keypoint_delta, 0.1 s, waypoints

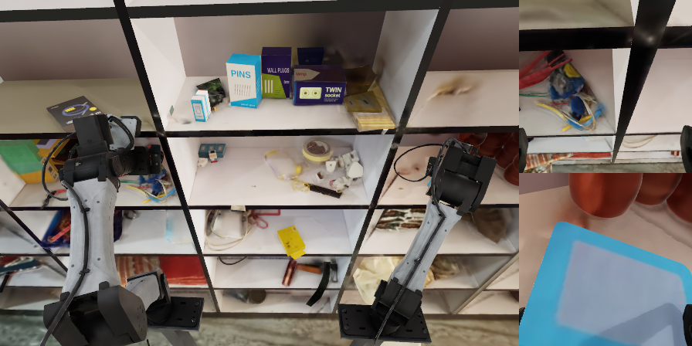R 654 759 730, 62 52 59, 77 -26 -59, 98. L -314 506 556, 2 58 81, 100 0 -2, 98. Camera 1108, -2 72 69, 100 3 0

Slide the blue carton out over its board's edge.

R524494466483499505493501519
